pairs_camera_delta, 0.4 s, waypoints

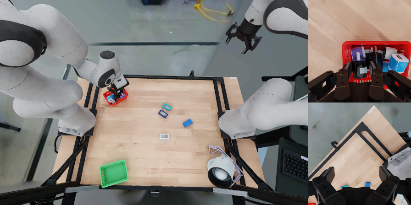R 405 -275 717, -1 41 91, 70 66 -28, 85. L -233 -79 972, -4 45 89, -80 52 -30, 36. Camera 930, 2 -41 -91

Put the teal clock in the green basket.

R: position x=+0 y=+0 z=+0 | L: position x=+157 y=+24 z=-48 rotation rx=+2.2 ry=-4.4 rz=-9.8 grip=+6
